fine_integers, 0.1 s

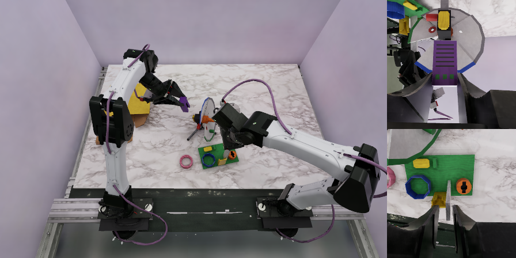R 210 -87 150, 44 10 -89, 20 -98 -1, 22. L 381 92 192, -17 -63 -76, 96 -28 2, 32. Camera -107 49 848, 48 -1 -88, -1 -100 0
20984,-8714,15047,-29850,-2932,-7088,2186,38060,9193,19193,20856,15512,-7579,3211

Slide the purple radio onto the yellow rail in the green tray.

20686,-9059,13735,-30140,-3159,-6685,2264,38043,9175,19215,20862,15500,-7577,0
